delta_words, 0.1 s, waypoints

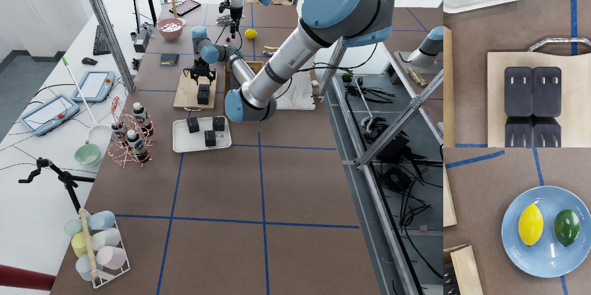R 82 806 1434, -1 100 -1, 29 1 96, 87. L -107 912 1091, 0 100 -1, -100 0 7, 74. Camera 1008, 0 82 57, 100 0 0

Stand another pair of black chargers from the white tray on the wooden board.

R right 0 tipaway 0 open 1 L left 11 up 37 near 75 cw 13 open 1
